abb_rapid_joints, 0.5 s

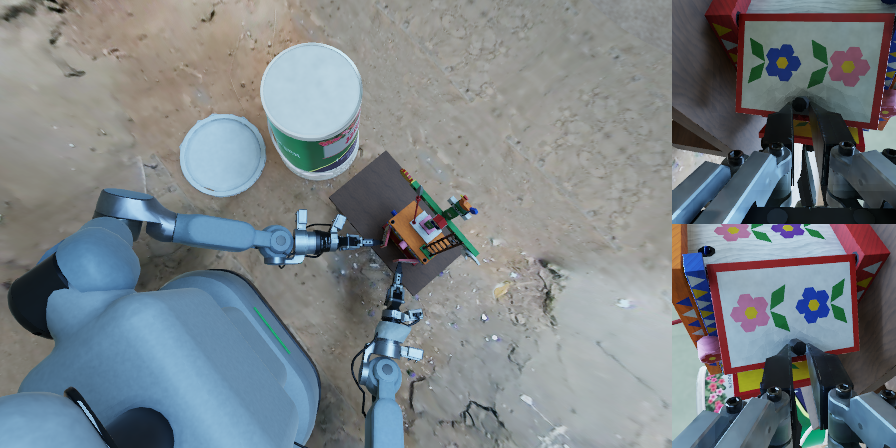R joints -63 42 -24 91 125 5 -24, 423 -98 212, 76 60 -25, -20 -15 -97, 11. L joints 66 -56 19 -91 -113 -7 13, 424 -8 211, 75 -61 -25, 20 -15 97, 11. Camera 274 3 1205, 9 11 -99, 77 -64 0
T_ROB_R: MoveAbsJ [-63.0,42.1,-24.1,90.7,125.3,5.1,-23.6], vmax, fine, tool0;
T_ROB_R: g_MoveTo 10.8;
T_ROB_L: MoveAbsJ [66.1,-56.1,19.3,-90.6,-113.3,-6.7,13.1], vmax, fine, tool0;
T_ROB_L: g_MoveTo 11.0;

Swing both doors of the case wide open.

T_ROB_R: MoveAbsJ [-57.5,36.1,-23.9,82.6,122.2,-13.6,-29.8], vmax, fine, tool0;
T_ROB_R: g_MoveTo 8.2;
T_ROB_L: MoveAbsJ [62.7,-48.5,16.4,-87.2,-115.1,9.3,16.9], vmax, fine, tool0;
T_ROB_L: g_MoveTo 8.0;
